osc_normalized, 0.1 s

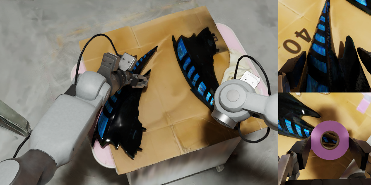R 440 -352 80, 22 -30 -93, -81 -58 -1, 57. L 678 -141 49, 41 -58 -71, -77 -63 6, 77. Camera 111 56 1039, 44 -16 -88, -33 -94 0

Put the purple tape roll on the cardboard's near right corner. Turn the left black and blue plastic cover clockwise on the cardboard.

[-0.019, -0.055, -0.005, -0.004, 0.003, -0.004, 0.22, -0.026, -0.019, 0.001, 0.000, 0.001, -0.041, -0.19]
